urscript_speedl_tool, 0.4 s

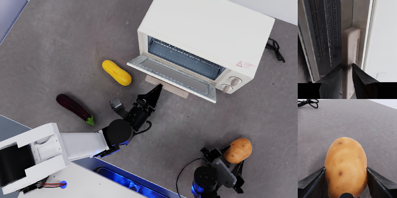R 281 729 -20, 73 34 59, 63 -1 -77, 57. L 29 619 179, 61 -2 79, -3 -100 -1, 15. Camera 759, -1 97 23, 100 1 0

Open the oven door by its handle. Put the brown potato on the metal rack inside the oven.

speedl(in_tool([0.000, 0.000, 0.000, 0.00, 0.00, 0.00]), a=5) # right
rq_move(164) # right
speedl(in_tool([-0.008, -0.016, -0.024, 0.08, -0.01, 0.00]), a=5) # left
rq_move(107) # left
